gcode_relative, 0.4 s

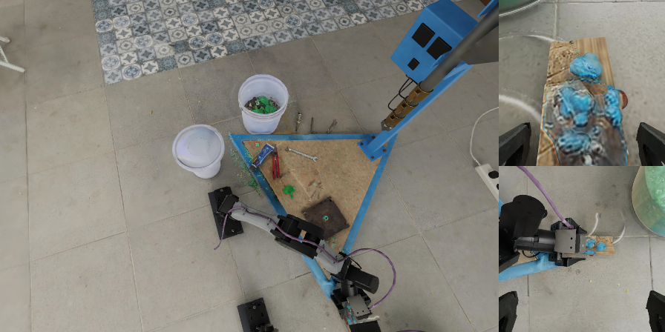R 277 -276 307, 49 -1 -87, -2 -100 0, 90. L 343 -274 -12, -8 -83 -54, -100 7 4, 74. Camera 27 7 1054, 11 35 -93, 96 -30 0

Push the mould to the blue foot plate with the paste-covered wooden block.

T2 G91 G1 X-0.3 Y-0.8 Z0.9 A0.6 B0.1 C0.3 S66.1
